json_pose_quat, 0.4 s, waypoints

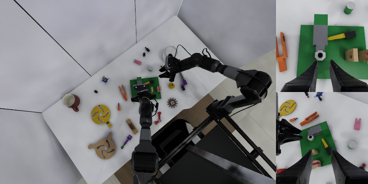R 371 -141 184, 39 59 -71, 67 -71 -23, 32. L 361 7 91, 43 -27 -86, -51 -86 2, 21. Camera 240 140 1022, 15 -12 -98, -63 -78 0
{"right": {"position": [0.371, -0.141, 0.184], "rotation": [0.234, -0.873, -0.302, -0.302], "gripper": 0.032}, "left": {"position": [0.361, 0.007, 0.091], "rotation": [0.077, 0.932, -0.251, 0.250], "gripper": 0.021}}

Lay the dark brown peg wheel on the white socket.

{"right": {"position": [0.347, -0.149, 0.254], "rotation": [0.327, -0.877, -0.111, -0.335]}, "left": {"position": [0.321, -0.053, 0.118], "rotation": [0.069, 0.914, -0.341, 0.209], "gripper": 0.084}}
